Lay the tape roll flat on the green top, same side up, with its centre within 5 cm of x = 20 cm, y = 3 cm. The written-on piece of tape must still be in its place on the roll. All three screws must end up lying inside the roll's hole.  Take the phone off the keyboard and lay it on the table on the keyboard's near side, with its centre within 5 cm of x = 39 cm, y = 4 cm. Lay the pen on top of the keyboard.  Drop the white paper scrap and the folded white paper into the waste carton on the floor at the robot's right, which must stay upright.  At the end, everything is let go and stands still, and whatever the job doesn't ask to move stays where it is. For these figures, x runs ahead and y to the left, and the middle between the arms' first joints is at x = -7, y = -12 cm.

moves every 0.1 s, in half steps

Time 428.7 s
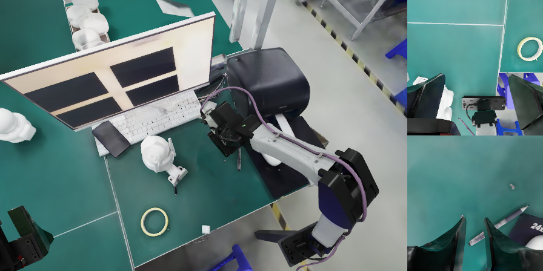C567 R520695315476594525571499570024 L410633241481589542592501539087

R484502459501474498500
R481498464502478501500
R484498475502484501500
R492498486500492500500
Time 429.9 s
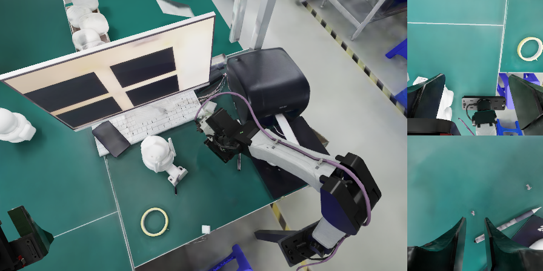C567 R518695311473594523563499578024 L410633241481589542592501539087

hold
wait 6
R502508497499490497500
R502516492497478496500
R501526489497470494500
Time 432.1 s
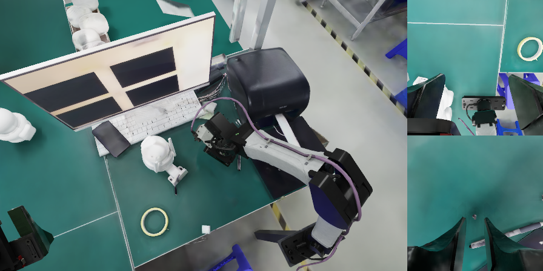C567 R519702308475596515549499587024 L410633241481589542592501539087

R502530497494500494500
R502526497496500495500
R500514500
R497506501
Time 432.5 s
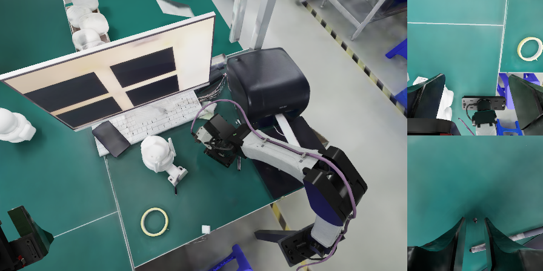C567 R520704308477597513549500587024 L410633241481589542592501539087

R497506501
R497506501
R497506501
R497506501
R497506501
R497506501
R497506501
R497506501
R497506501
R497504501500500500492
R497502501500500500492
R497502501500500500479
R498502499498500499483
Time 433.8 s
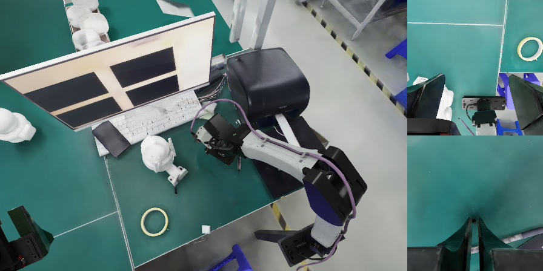C567 R520704309477596514549499587006 L410633241481589542592501539087

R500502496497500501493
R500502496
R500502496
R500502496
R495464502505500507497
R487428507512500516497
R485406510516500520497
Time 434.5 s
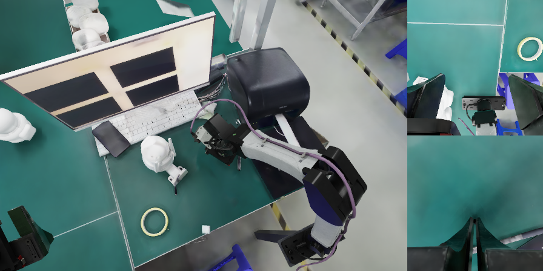C567 R519704308476596514548499588004 L410633241481589542592501539087

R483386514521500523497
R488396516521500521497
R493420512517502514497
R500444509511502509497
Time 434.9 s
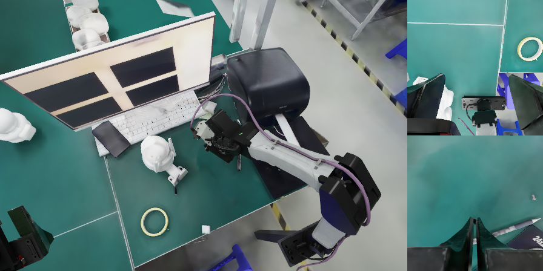C567 R517696309470593518548498588004 L410633241481589542592501539087

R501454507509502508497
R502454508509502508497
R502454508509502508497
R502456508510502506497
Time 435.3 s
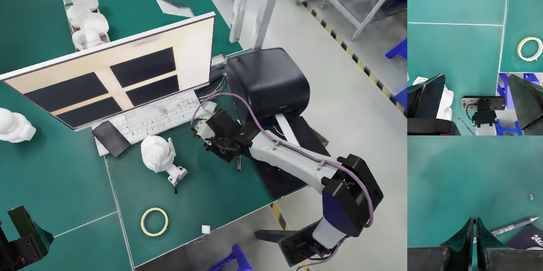C567 R517693310468593520548498588004 L410633241481589542592501539087

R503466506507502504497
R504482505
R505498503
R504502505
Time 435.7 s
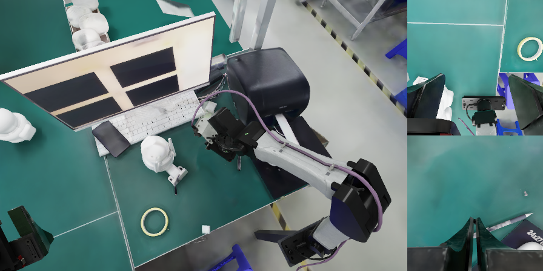C567 R517690309466592522548497588004 L410633241481589542592501539087

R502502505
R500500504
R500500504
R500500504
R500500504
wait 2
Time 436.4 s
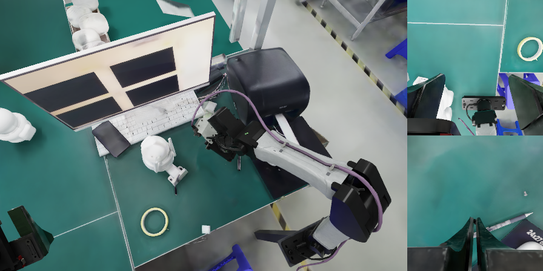C567 R517689310466592522548497588004 L410633241481589542592501539087

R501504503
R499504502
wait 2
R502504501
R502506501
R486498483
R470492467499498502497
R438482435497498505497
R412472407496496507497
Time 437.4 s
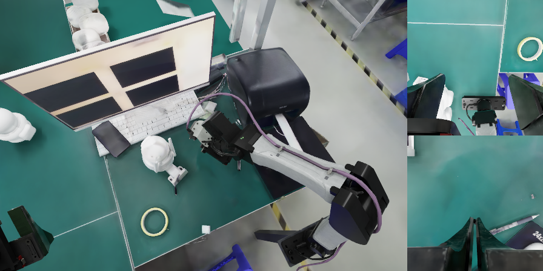C567 R511688305465591522547497588004 L410633241481589542592501539087

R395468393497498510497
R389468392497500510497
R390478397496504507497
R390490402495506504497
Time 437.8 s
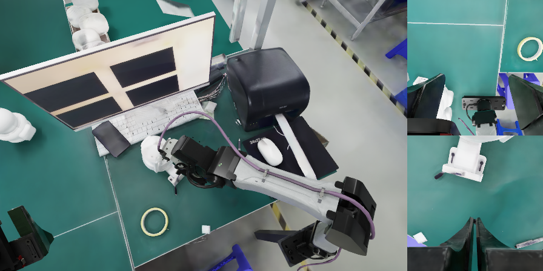C567 R491681287457588520542500591004 L410633241481589542592501539087

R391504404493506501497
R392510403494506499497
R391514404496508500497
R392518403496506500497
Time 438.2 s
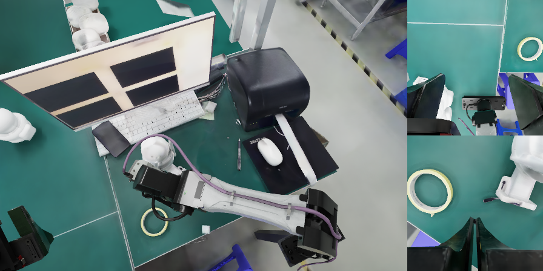C567 R470680271454587518541503591004 L410633241481589542592501539087

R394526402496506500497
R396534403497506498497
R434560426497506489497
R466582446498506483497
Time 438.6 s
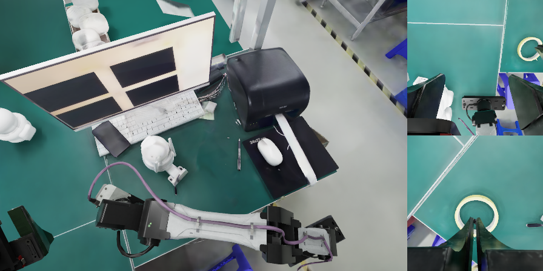C567 R452684256452586516540505592004 L410633241481589542592501539087

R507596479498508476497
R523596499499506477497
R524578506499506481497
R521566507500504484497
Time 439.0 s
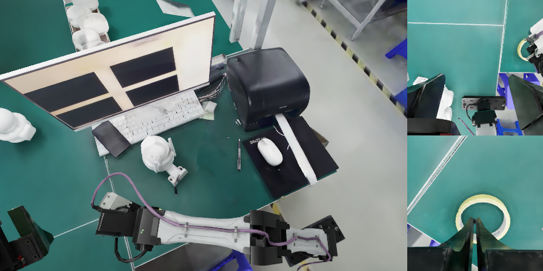C567 R453694253460590516542503591004 L410633241481589542592501539087

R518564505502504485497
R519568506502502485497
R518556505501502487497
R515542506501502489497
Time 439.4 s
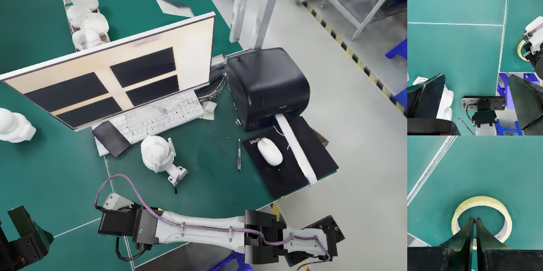C567 R454699253463592516542501591004 L410633241481589542592501539087

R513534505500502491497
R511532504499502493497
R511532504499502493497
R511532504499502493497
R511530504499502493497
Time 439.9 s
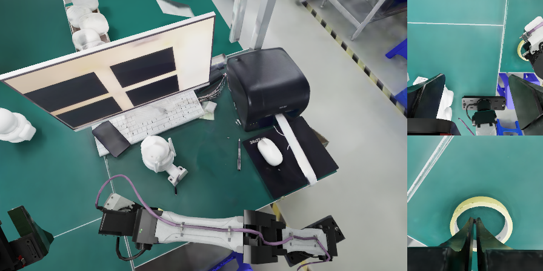C567 R455701253465592516542500591004 L410633241481589542592501539087

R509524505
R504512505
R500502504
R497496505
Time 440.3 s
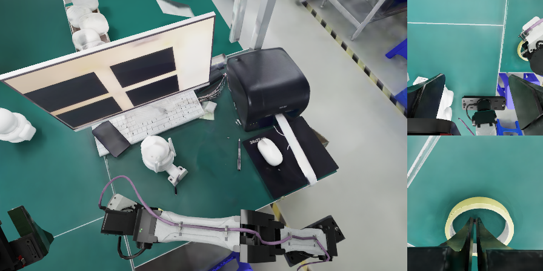C567 R456703254467593516543500590004 L410633241481589542592501539087

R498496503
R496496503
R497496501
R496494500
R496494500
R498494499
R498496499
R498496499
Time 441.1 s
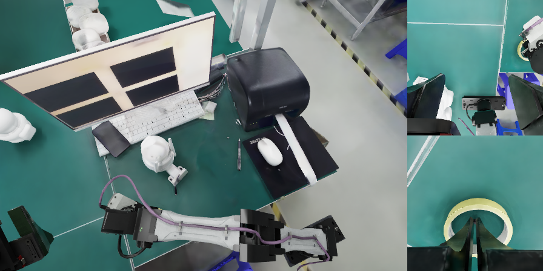C567 R456703254467593516543500590004 L410633241481589542592501539087

R498496499
R498496499
R500496500
R500496500502500501514
R500496500502500501510
R500496500500500500508
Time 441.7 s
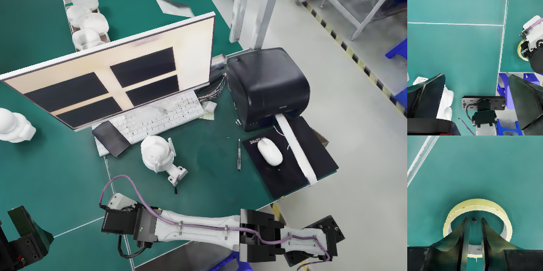C567 R456704254467593517543499590014 L410633241481589542592501539087

R499494497
R499494497
R499494497
R494454499501498510500
R489414499501500519500
R496368516500506525500
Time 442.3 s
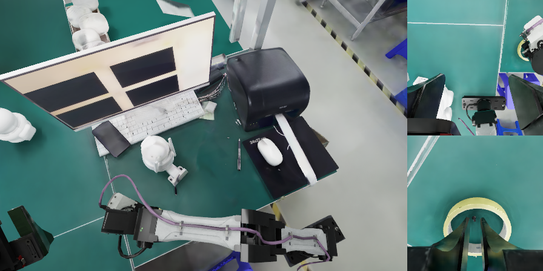C567 R456701254465592517543500590014 L410633241481589542592501539087

R502326533500512532500
R533330571498526524500
R568358604491540511500
R594406626488550500508
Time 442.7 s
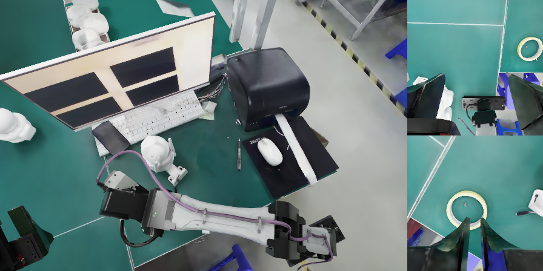C567 R458677266455587522555507583015 L410633241481589542592501539087

R607438633486556497508
R608460627488558500509
R605468623493558505500
R600476625499560511507
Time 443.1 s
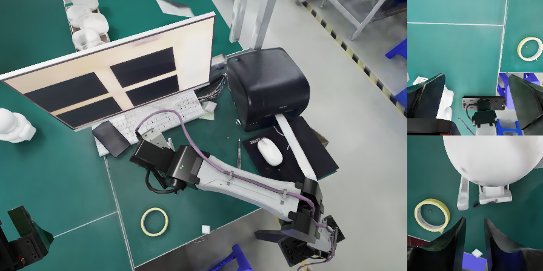C567 R475674289466589530578509562025 L410633241481589542592501539087

R588480634504560518500
R578488642512562523507
R571490647519562524500
R563492650523562524506
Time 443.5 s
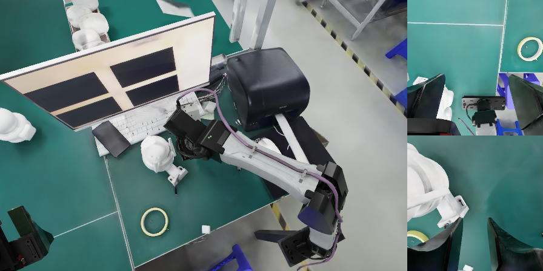C567 R491677310475587542594511533033 L410633241481589542592501539087

R558490654528562525500
R554490661533564523506
R552492665538564519505
R544500671543566513507
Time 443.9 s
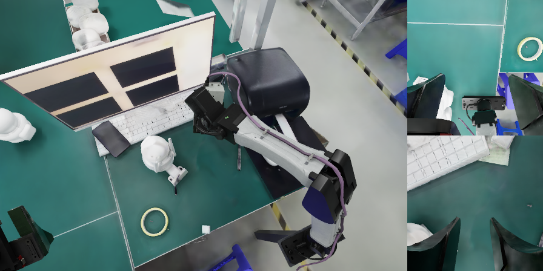C567 R502677334485578560599517503040 L410633241481589542592501539087

R538520675543566506500
R528536679543566497506
R525534677545564493500
R522536634537550491500
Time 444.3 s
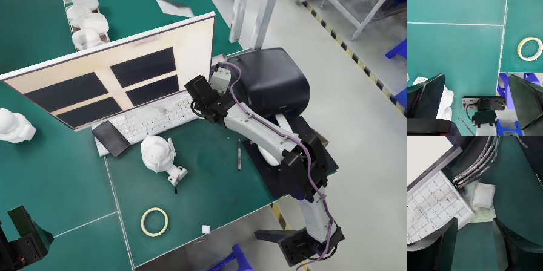C567 R506685359507566575596516476047 L410633241481589542592501539087

R521540590525536489500
R518528546514522492500
R510512526510514494500
R510502515506508497500
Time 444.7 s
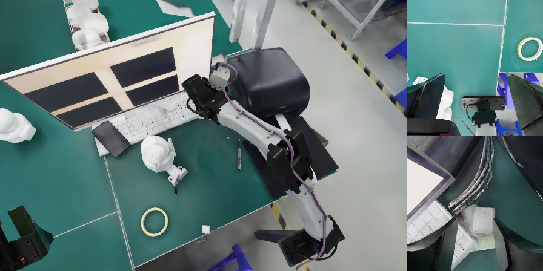C567 R507689366518560578593515468047 L410633241481589542592501539087

R507500513505506498500
R505502512504504497500
R503502511
R504504509
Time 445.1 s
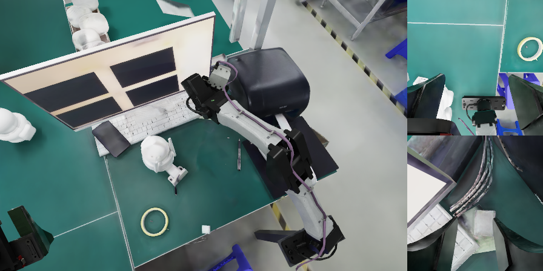C567 R507688367519559579593515467047 L410633241481589542592501539087

R504510505
R503512502
R502506501
hold
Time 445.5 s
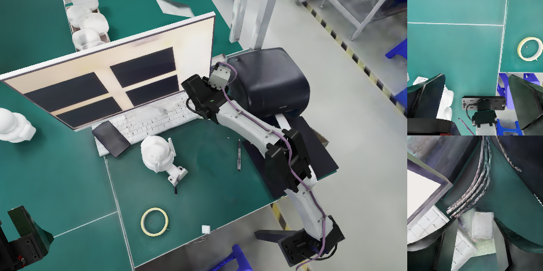C567 R508689367520559578593514466047 L410633241481589542592501539087

R499496502
hold
hold
hold
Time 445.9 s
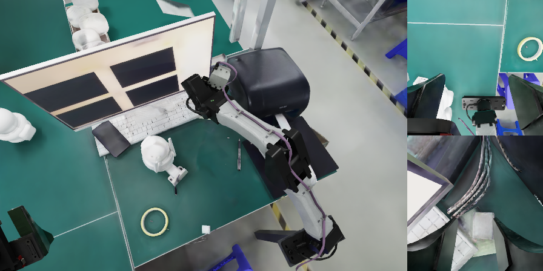C567 R508689368520558579593514466047 L410633241481589542592501539087

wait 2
R499514497498500499500
R499530497495500497500
R500546496494500494500
R501558494492500493500
R504556493491500492500
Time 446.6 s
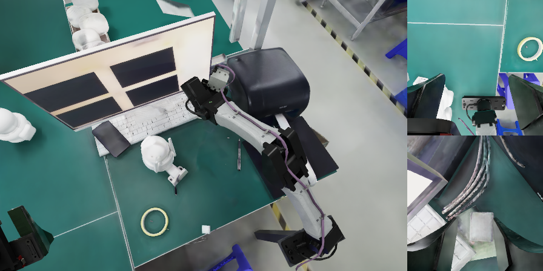C567 R508695368521560577593511465047 L410633241481589542592501539087

R504548493492500493500
R504542493494500494500
R504536493494500494500
R504526493
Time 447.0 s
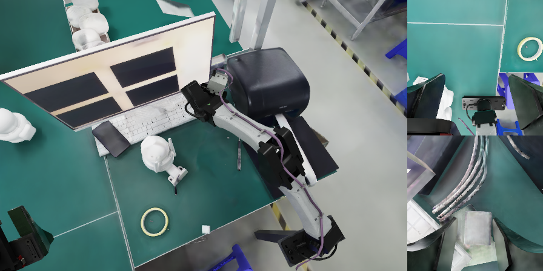C567 R509700367523561575593508465047 L410633241481589542592501539087

R501520494
R500512496
R500508496
R500508496
R501508494
R501508494
R502508497
R502508497
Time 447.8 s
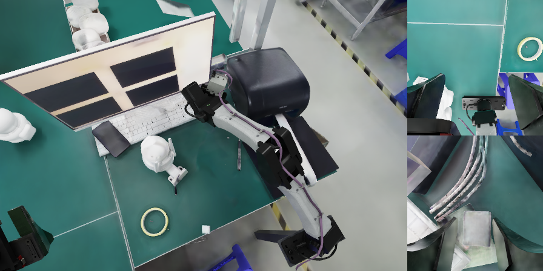C567 R509701367523562575593507465047 L410633241481589542592501539087

R502506497
R500504496
R500502496
hold
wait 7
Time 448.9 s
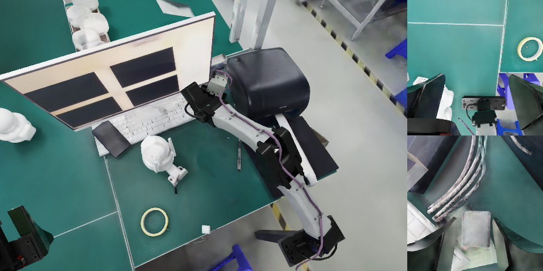C567 R509702367524562575593507465047 L410633241481589542592501539087

R503500499500500500479
R503500499500500500479
R500498500500500500486
R497496501499500502493
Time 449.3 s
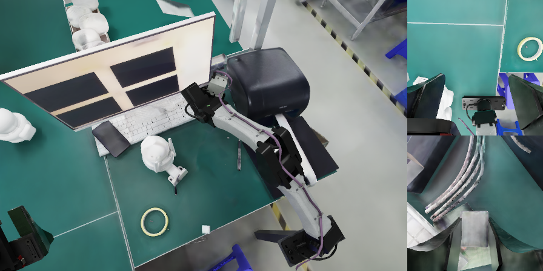C567 R509703366524562575593506465033 L410633241481589542592501539087

R499496502499500502493
R499496502499500502494
R494460503506500506490
R492424507510500510490
R491402509513498514504
R491382511516500516500
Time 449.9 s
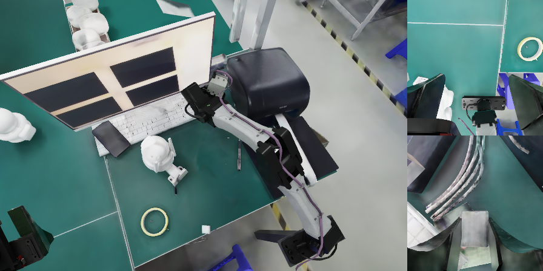C567 R509701366524562575593507465033 L410633241481589542592501539087

R489388512516498516500
R488406509515498515490
R492432507510498510490
R493446505509498509504
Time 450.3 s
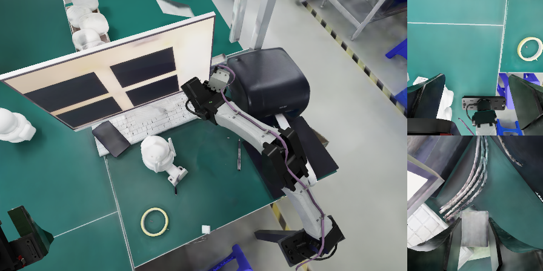C567 R509694367522560577593511465033 L410633241481589542592501539087

R493450505509498509500
R493450505509498509500
R492452507509498509490
R491460509508498507490
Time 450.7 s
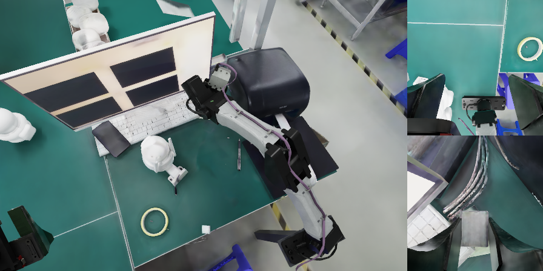C567 R509689367521559578593513465033 L410633241481589542592501539087

R492478507504498505504
R493496505
R494502503500500500490
R494502503
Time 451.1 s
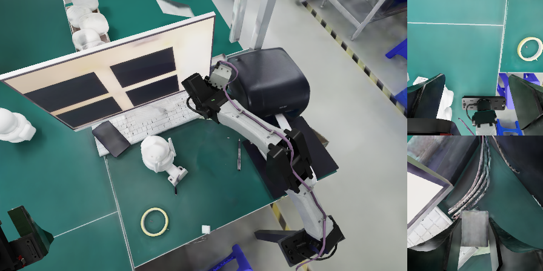C567 R508687368520558579593515465033 L410633241481589542592501539087

R494502503500500500504
R499510502
R501518498497500498490
R502520497
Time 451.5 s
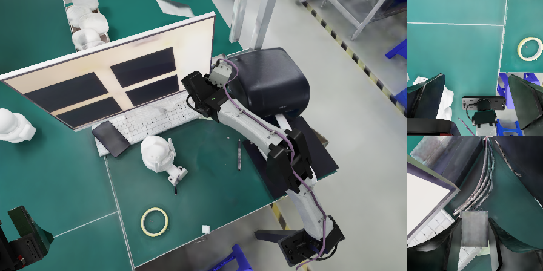C567 R507685368519557580592517466033 L410633241481589542592501539087

R502520497497500498504
R502520497
R502518497497500498490
R513498489
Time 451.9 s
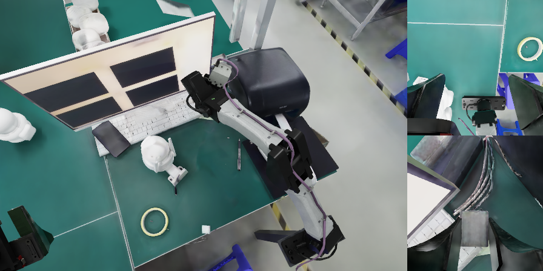C567 R507685368519557580592517466033 L410633241481589542592501539087

R525478480495498497504
R546438464495498497500
R566382452497498498490
R583324450
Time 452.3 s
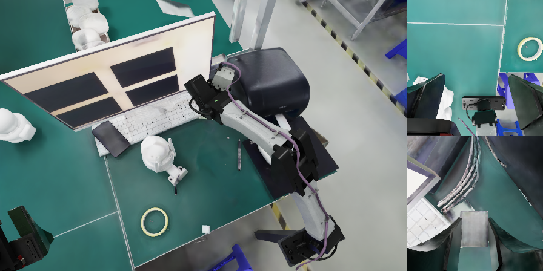C567 R513684363521561577593511466033 L410633241481589542592501539087

R595298453504498505504
R611316452
R621350448495496497490
R634388449486494492490
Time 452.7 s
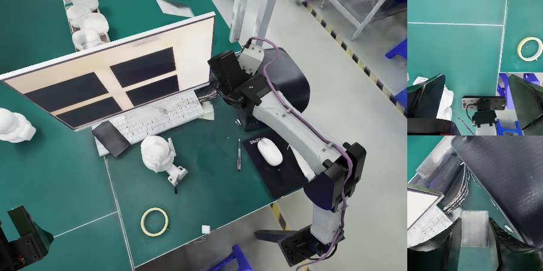C567 R527654358519558579592517466033 L410633241481589542592501539087

R639402452483492490504
R651422463482492492500
R660432473481490494490
R662460490481488496490
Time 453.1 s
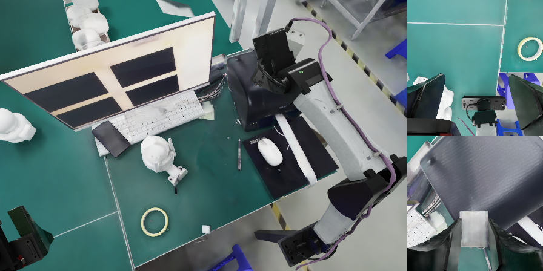C567 R552643357521564574593511464033 L410633241481589542592501539087

R657484503481486496504
R645512515482482499500
R633534520482480499490
R625548522483480502490
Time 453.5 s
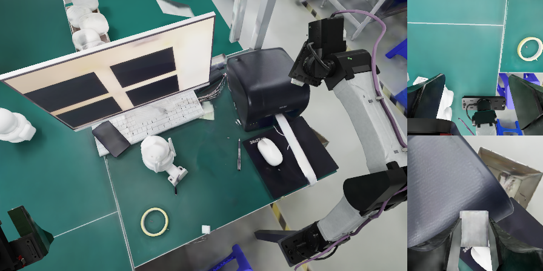C567 R579646360522572566593506463033 L410633241481589542592501539087

R620554531486480501504
R615572537486480501500
R615592537483480502490
R611600530483480502490
